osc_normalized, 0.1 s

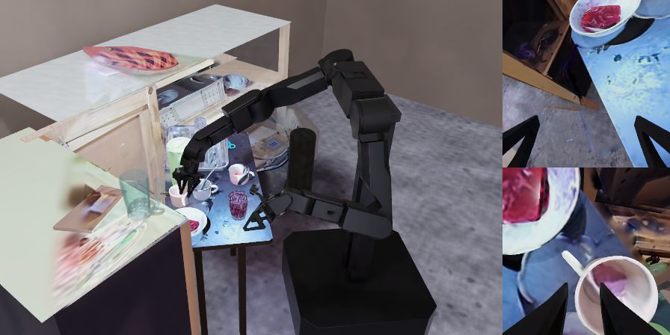R 642 23 66, 28 31 -91, 81 -58 5, 33. L 411 270 99, 77 -1 -63, -33 -87 -38, 99. Camera 544 1569 1232, -9 -82 -56, -99 11 0

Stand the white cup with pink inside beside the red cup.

[0.000, 0.008, 0.000, 0.000, 0.000, 0.000, 1.00, 0.000, 0.000, 0.000, 0.000, 0.000, 0.000, -0.99]
